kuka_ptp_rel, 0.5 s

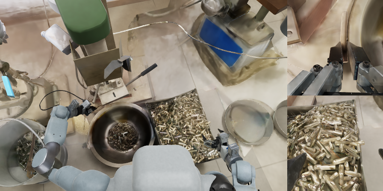R joints -121 69 70 134 28 -28 -29, 303 -335 380, 79 21 -58, 25 -97 -1, 101. L joints 30 -39 18 -49 -29 3 52, 555 374 163, 39 -52 -76, -77 -64 4, 10. Camera 0 46 1542, 42 -1 -91, -3 -100 0

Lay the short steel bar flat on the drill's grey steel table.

L: PTP_REL {A1 8.43, A2 9.91, A3 0.23, A4 -25.13, A5 1.64, A6 13.05, A7 -15.16}
L: GRIP(0.0)
